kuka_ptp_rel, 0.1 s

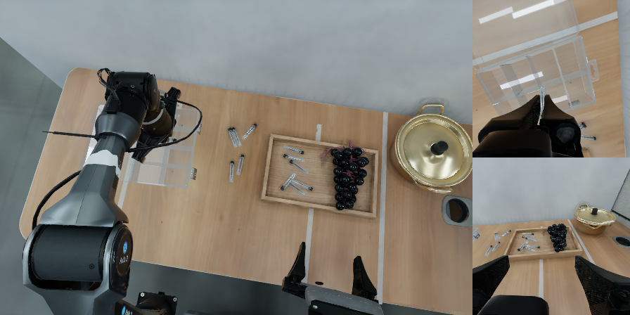R joints 1 8 0 -11 21 14, 180 -163 131, 92 -3 -39, -6 -100 -5, 99. L joints 6 110 -81 1 65 -68, 372 208 82, 3 0 -100, 97 -25 3, 8. Camera 165 8 750, 27 5 -96, 18 -98 0

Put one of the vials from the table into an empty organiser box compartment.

L: PTP_REL {A1 0.61, A2 0.56, A3 -0.81, A4 0.05, A5 0.24, A6 -1.35}
L: GRIP(2.0)
